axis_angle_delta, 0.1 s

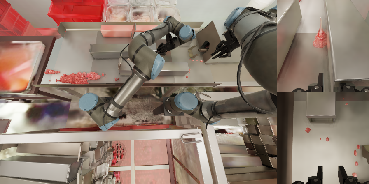R 348 -579 204, 0 25 -97, 100 0 0, 28. L 500 -173 69, -2 81 -58, 100 2 -1, 23. Camera -112 -1 768, 30 -1 -95, -1 -100 1

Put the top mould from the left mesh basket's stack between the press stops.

right position: 0.2 0.5 -0.1; rotation: 1.00 -0.01 -0.08 0.2; gripper: 2.9
left position: 0.0 -0.9 -0.2; rotation: -1.00 -0.06 0.00 8.7; gripper: 2.4
